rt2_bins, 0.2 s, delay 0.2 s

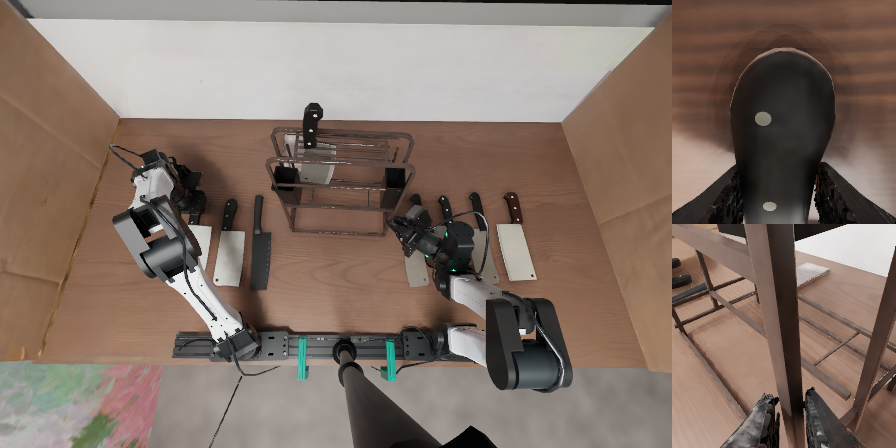R 312 -124 136, 65 72 -26, 74 -67 0, 11. L 395 460 24, 12 0 -99, -7 -100 -1, 35. Camera -8 39 895, 38 -1 -93, 0 -100 1

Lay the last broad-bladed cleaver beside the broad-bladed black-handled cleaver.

0 128 128 128 128 128 128 255 127 128 127 127 129 128 255
